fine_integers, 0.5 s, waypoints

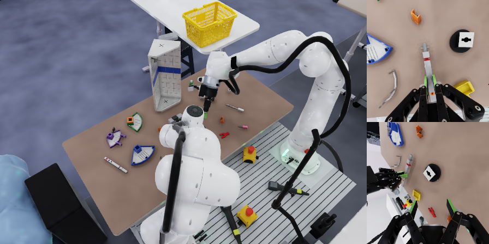R 398 -68 78, -30 48 -83, 57 -61 -56, 87. L 322 128 42, 19 1 -98, 5 -100 0, 18. Camera -274 578 1171, 50 -38 -78, -60 -80 0
39757,-6820,7815,-23874,-8983,1576,8697,32221,12813,4178,-31261,-844,-2936,1823

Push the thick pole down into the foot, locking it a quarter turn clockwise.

39758,-6824,7816,-23862,-8987,1579,8760,34021,11052,11587,-34499,-7434,-746,3
